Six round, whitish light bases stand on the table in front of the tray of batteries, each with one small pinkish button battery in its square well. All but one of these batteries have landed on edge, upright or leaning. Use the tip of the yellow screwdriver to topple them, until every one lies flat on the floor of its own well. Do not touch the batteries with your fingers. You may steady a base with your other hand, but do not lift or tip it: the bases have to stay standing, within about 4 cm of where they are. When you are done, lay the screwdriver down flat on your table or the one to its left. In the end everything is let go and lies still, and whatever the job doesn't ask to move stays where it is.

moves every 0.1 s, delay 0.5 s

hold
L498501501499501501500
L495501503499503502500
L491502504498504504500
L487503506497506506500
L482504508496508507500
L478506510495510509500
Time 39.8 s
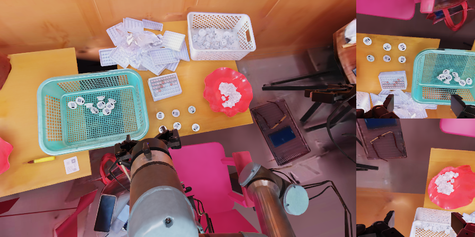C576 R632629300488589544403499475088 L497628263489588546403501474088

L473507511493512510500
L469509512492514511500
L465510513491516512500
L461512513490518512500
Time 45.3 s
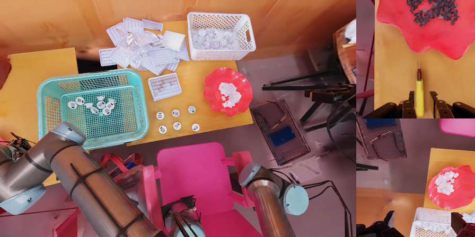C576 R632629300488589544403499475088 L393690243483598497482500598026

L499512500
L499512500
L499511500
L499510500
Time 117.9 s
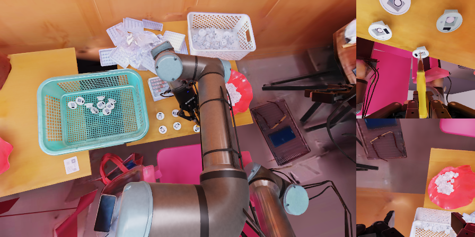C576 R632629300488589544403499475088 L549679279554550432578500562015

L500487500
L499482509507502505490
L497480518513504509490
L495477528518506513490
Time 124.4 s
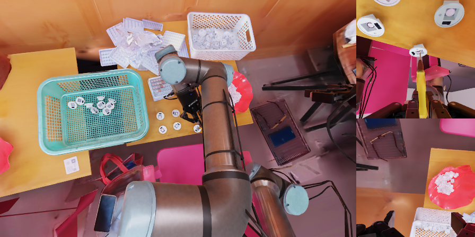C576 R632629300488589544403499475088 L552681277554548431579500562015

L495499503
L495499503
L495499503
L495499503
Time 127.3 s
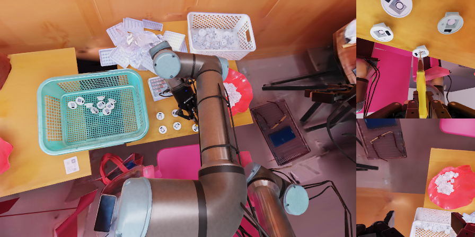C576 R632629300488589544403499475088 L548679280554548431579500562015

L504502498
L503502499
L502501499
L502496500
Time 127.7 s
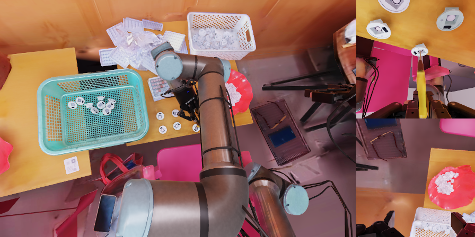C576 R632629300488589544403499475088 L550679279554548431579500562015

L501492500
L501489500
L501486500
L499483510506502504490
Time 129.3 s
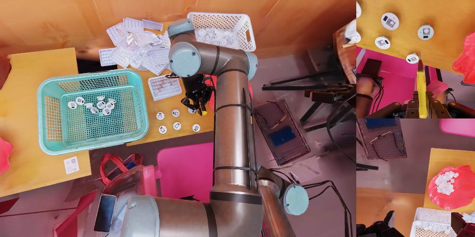C576 R632629300488589544403499475088 L548670289537573442584500554015

hold
hold
hold
hold
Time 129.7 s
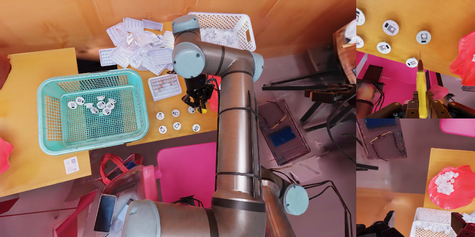C576 R632629300488589544403499475088 L548669290534576445585500553015

hold
hold
L499503505504501502490
L498505511509502504490
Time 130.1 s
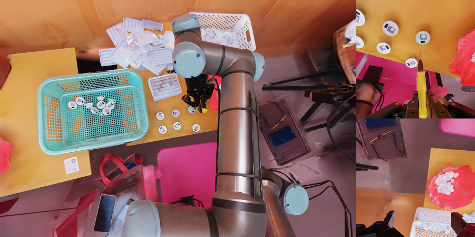C576 R632629300488589544403499475088 L548669291534577446585500553015

L497506517512503506490
L496508520515504507490
L496508522517504507490
L495508522517504507490
L495509523518504507490
L495509523518505508490
L496509522517504507490
L496510522518505508490
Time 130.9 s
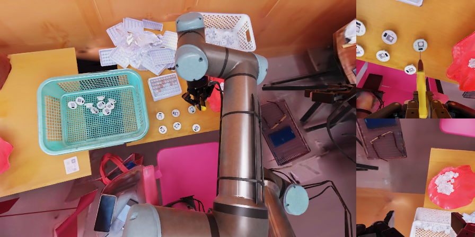C576 R632629300488589544403499475088 L547670294530582452586499551015

L496510522518505508490
L496510521517504507490
L496510521518504507490
L496511522518504508490
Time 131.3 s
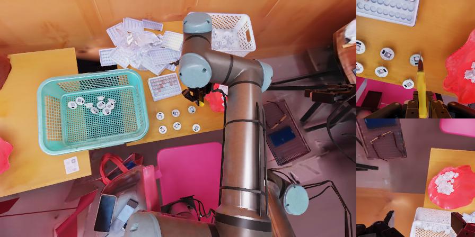C576 R632629300488589544403499475088 L546672299523590464588496547015

L496510520517504507490
L496511520518504508490
L496512521518505508490
L496511519517504507490
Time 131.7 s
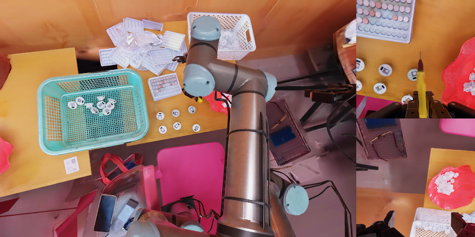C576 R632629300488589544403499475088 L545674304517595475590496544015

L496511519518504507490
L496512519518505508490
L496511517517504507490
L496512518518505508490
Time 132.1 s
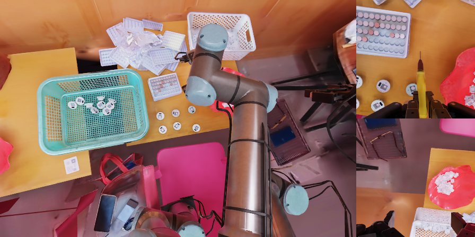C576 R632629300488589544403499475088 L544677310509599491592495539015

L496512518519505508490
L497511516517504507490
L497512516518505507490
L497513517519505508490
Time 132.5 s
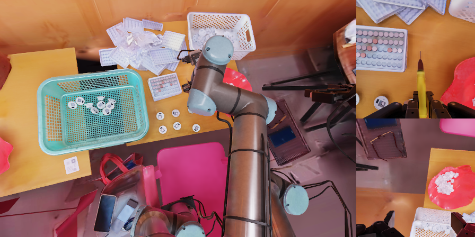C576 R632629300488589544403499475088 L543680314503600505593495535015

L497511514516504507490
L497513515518504508490
L497514515519505508490
L497512513516504507490
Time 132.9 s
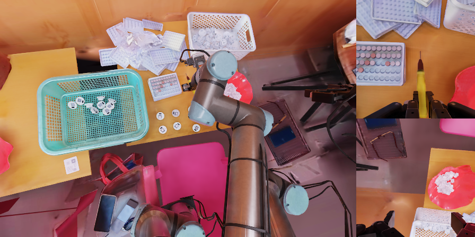C576 R632629300488589544403499475088 L542683319497598520595496531015

L497513512512503505490
L497516512507502503490
L498514510504501502490
L498516510
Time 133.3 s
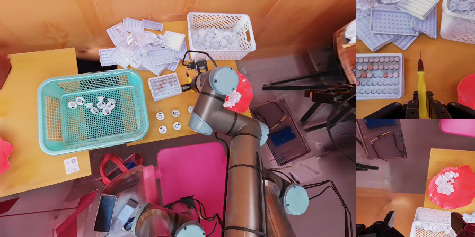C576 R632629300488589544403499475088 L541686322492594534596498527015

L498517510
L498515508
L498517507
L498519507
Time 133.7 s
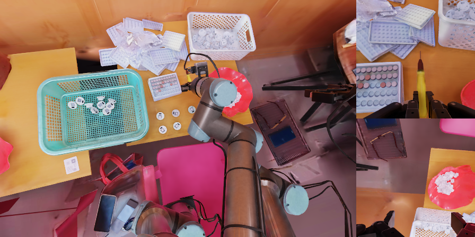C576 R632629300488589544403499475088 L541689326489589545597500524015

L498521507
L498523506
L498522505
L499521503
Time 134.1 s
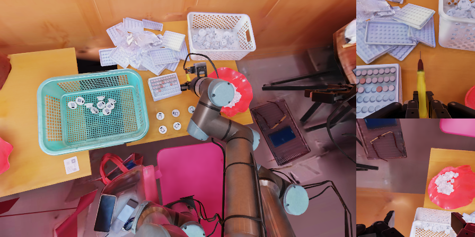C576 R632629300488589544403499475088 L541692328489588546597500523015

L499518502
L499515501
L499511500
L499509500
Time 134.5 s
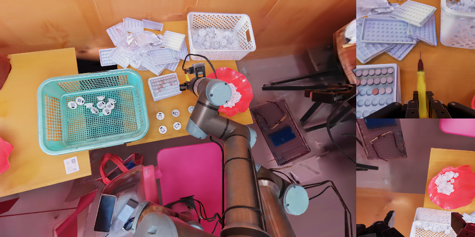C576 R632629300488589544403499475088 L540697330489588546597500523015

L499506500500500500514
L499504499500500500510
L499503499500500500510
L500502499500500500510
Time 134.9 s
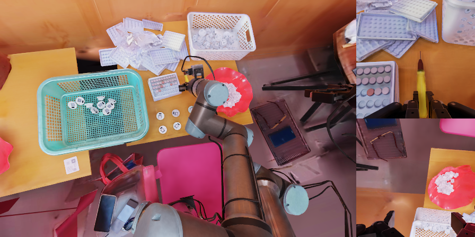C576 R632629300488589544403499475088 L540701330489588546597500523015

hold
hold
hold
hold
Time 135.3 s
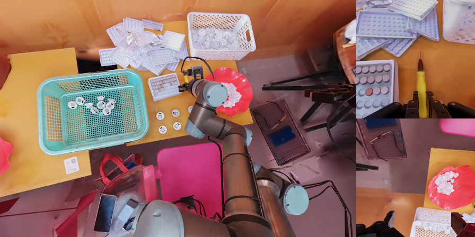C576 R632629300488589544403499475088 L540702330489588546597500523018

hold
hold
hold
hold
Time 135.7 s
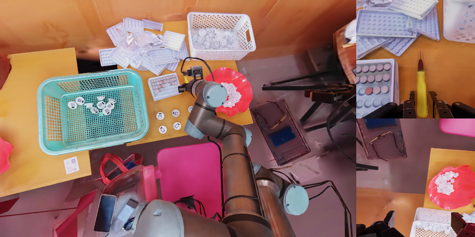C576 R632629300488589544403499475088 L540703330489588546597500523025

L500496500
L500492499
L501483496
L501474495
L502467493500500500540
L502462492500500500540
L502461491500500500540
L502460491500500500540
L502462491500500500540
L502465492500500500536
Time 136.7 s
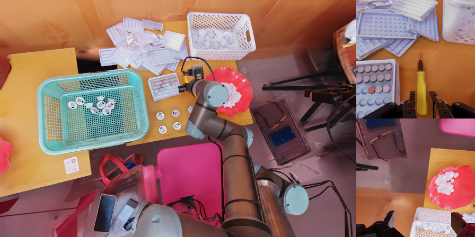C576 R632629300488589544403499475088 L540700329489588546597500523025

L502470493500500500523
L501475495500500499523
L501482496500500499511
L501488498
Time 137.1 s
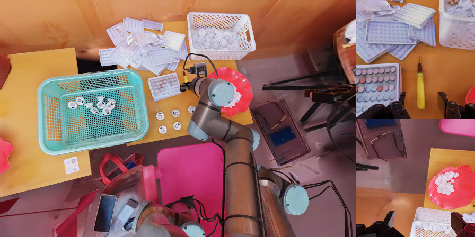C576 R632629300488589544403499475088 L541692327489588545597500523052

L500493499
L500496500
L500497500
hold
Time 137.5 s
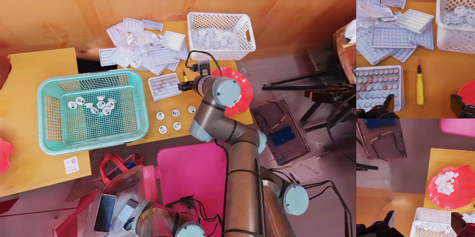C576 R632629300488589544403499475088 L541684325489588545597501523087

hold
hold
hold
hold
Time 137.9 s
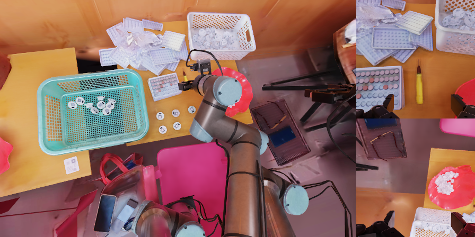C576 R632629300488589544403499475088 L541682325489589545597500523088

hold
hold
hold
hold
hold
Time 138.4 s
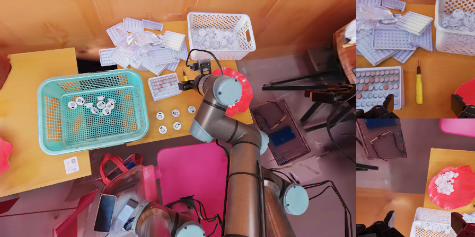C576 R632629300488589544403499475088 L541681325489589545597500523088

hold
hold
hold
hold
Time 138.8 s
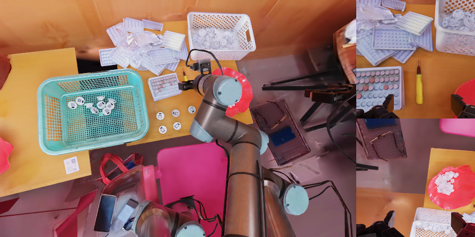C576 R632629300488589544403499475088 L541681325489589545597500523088

hold
hold
hold
hold
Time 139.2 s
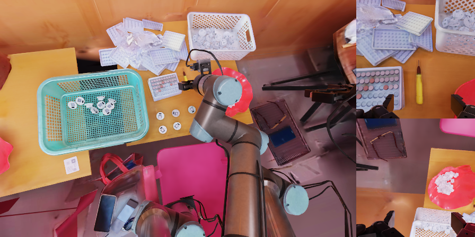C576 R632629300488589544403499475088 L541681325489589545597500523088

done
